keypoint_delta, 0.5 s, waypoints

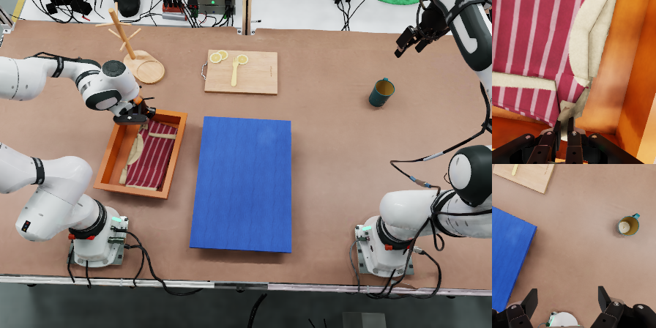R 493 778 698, -16 99 -4, 91 16 38, 79. L -394 1220 718, 1 100 4, -100 1 -1, 12. Camera 1282, 2 92 40, 100 -2 0

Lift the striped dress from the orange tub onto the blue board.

R500500500504501502496499499 L497495489503499494480501494
